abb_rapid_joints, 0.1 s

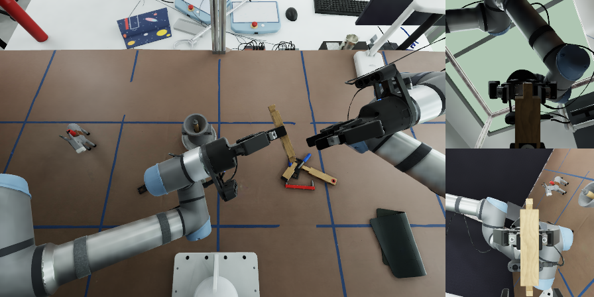R joints 53 -64 79 43 148 104, 379 -222 318, -28 92 -26, 45 -11 -89, 50. L joints -20 -146 -53 -221 -82 102, 404 -143 320, 29 -92 26, 46 -11 -88, 26. Camera 227 -15 696, 35 -1 -94, -1 -100 1
T_ROB_R: MoveAbsJ [52.6,-64.3,78.9,42.8,147.7,104.5], vmax, fine, tool0;
T_ROB_R: g_MoveTo 49.7;
T_ROB_L: MoveAbsJ [-19.7,-146.0,-52.9,-221.0,-82.5,102.4], vmax, fine, tool0;
T_ROB_L: g_MoveTo 25.6;

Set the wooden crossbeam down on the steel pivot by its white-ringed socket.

T_ROB_R: MoveAbsJ [52.2,-63.2,78.4,41.5,147.5,103.8], vmax, fine, tool0;
T_ROB_R: g_MoveTo 49.6;
T_ROB_L: MoveAbsJ [-19.7,-145.9,-53.0,-220.8,-82.5,102.4], vmax, fine, tool0;
T_ROB_L: g_MoveTo 0.0;
